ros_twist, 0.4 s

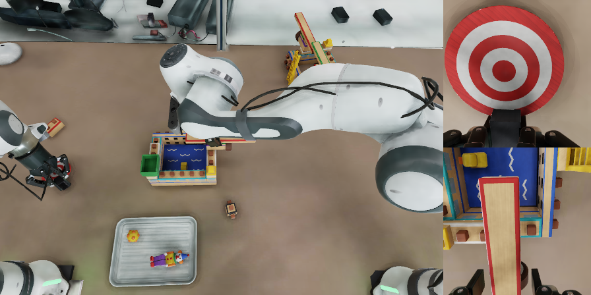R 440 12 142, 0 -26 -97, 100 4 -1, 55. L 310 534 24, -32 -28 -91, 67 -74 -1, 27. Camera 11 -1 904, 45 0 -89, 2 -100 1

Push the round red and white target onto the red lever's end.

right_twist: {linear: {x: 0.000, y: 0.000, z: 0.000}, angular: {x: 0.00, y: 0.00, z: 0.00}}
right_gripper: {position: 0.055}
left_twist: {linear: {x: -0.001, y: -0.001, z: 0.030}, angular: {x: 0.00, y: 0.00, z: 0.00}}
left_gripper: {position: 0.000}
